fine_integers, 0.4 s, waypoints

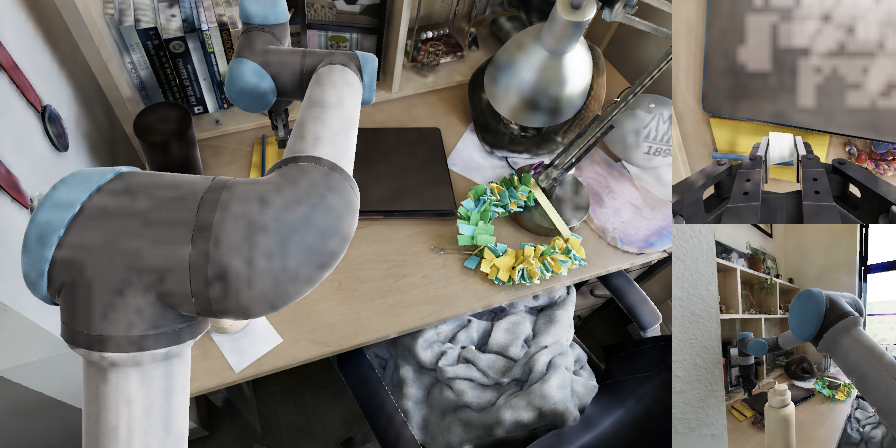R 728 348 89, 0 0 -100, -85 -53 0, 19. Camera 154 1 787, 50 20 -84, 37 -93 0
72838,34791,8892,-27422,15291,-42,1892

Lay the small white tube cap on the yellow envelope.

74135,37952,5815,-26355,17079,-29,19
